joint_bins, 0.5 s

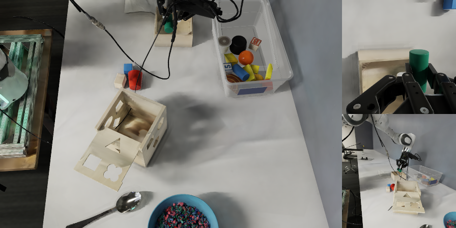R joints -4 24 12 -93 -1 99 -79, 576 80 123, -34 4 -94, -94 3 34, 27. Camera 530 -640 884, 3 46 -89, 100 -7 0

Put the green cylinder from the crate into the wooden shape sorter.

118 108 121 106 127 137 105 0
